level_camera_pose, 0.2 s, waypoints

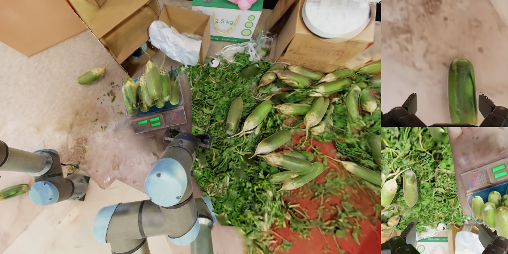R -45 600 98, 9 88 48, -98 0 18, 87. L -1105 890 -141, -1 100 0, 22 0 -98, 88. Camera 1029, -8 98 18, 100 8 0
R489650275509588548402500518087 L224722215499600500522500402088

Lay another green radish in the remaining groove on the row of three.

L215732203500600500529500404088
